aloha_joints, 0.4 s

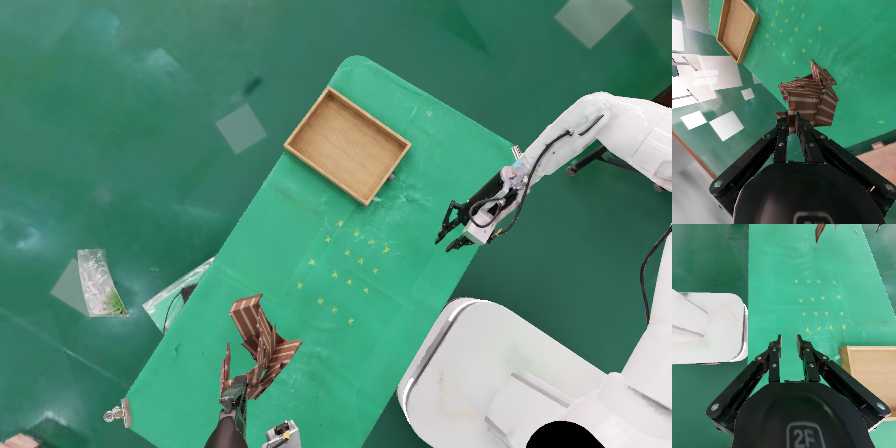R joints 62 -19 -48 68 -56 -73 -23, 265 -253 168, 10 65 -76, 99 -4 9, 27. L joints -138 42 74 -76 79 93 19, 474 209 400, 29 -33 -90, -58 69 -44, 12. Camera 443 -52 1244, 6 -9 -99, -83 -55 0
[-2.402, 0.737, 1.286, -1.323, 1.387, 1.618, 0.327, 0.12, 1.090, -0.327, -0.830, 1.191, -0.974, -1.274, -0.409, 0.27]

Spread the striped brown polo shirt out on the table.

[-2.556, 0.559, 1.343, -1.301, 1.308, 1.692, 0.752, 0.00, 1.090, -0.327, -0.830, 1.191, -0.974, -1.274, -0.409, 0.26]
